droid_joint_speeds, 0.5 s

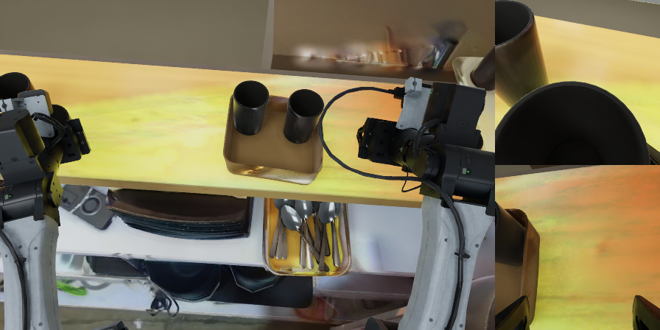R joints -7 91 121 -79 -11 0, 368 -242 374, 66 11 -75, 0 -99 -15, 70. L joints 20 74 74 -32 1 0, 375 364 309, 81 28 -52, 33 -95 0, 82. Camera -3 5 942, 46 -2 -89, 5 -100 5

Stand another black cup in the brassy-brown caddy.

[0.00, 0.00, 0.00, 0.00, 0.00, 0.00, 0.28, 0.00, 0.00, 0.00, 0.00, 0.00, 0.00, 0.39]
